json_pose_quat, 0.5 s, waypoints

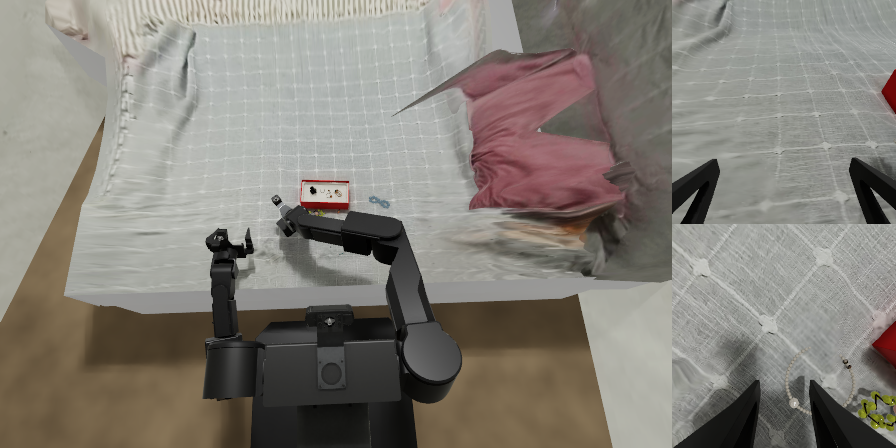R 499 133 30, 26 23 -94, 65 -76 0, 38. L 449 319 100, 94 -2 -34, -3 -100 0, 99. Camera -1 0 1235, 38 -3 -93, -4 -100 1
{"right": {"position": [0.499, 0.133, 0.030], "rotation": [0.062, -0.924, -0.339, -0.165], "gripper": 0.038}, "left": {"position": [0.449, 0.319, 0.100], "rotation": [0.005, 0.817, -0.012, 0.576], "gripper": 0.099}}

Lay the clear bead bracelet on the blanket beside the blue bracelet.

{"right": {"position": [0.500, 0.132, 0.015], "rotation": [0.061, -0.924, -0.339, -0.164], "gripper": 0.039}, "left": {"rotation": [0.006, 0.818, -0.011, 0.576]}}
